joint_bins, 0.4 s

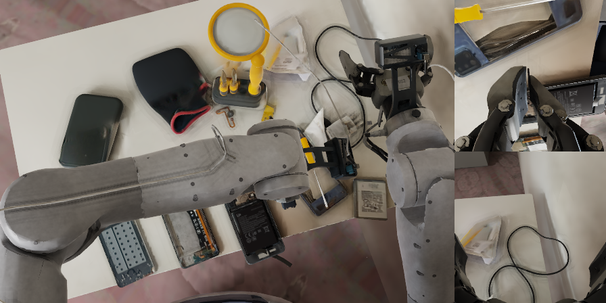R joints -80 -70 89 -117 -72 3 52, 563 -260 200, 97 10 -24, 11 -99 2, 126. L joints 9 -90 7 -79 7 -5 -70, 363 -108 44, 1 -16 -99, -99 -14 1, 0. Camera 171 10 1084, 25 -1 -97, -6 -100 0

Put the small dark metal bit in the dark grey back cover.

128 128 128 128 128 128 128 255 123 129 132 126 123 129 130 0
